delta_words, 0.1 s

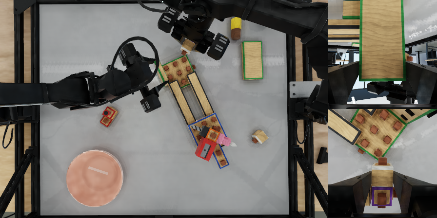R 68 617 193, -9 99 -13, -88 -1 48, 31. L -14 607 113, 78 50 37, -42 -1 91, 63. Camera 716, -1 100 1, 100 1 0

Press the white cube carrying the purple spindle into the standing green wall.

R left 7 up 5 near 7 tipnear 1 cw 8 tipleft 1 close 31 L right 0 close 41
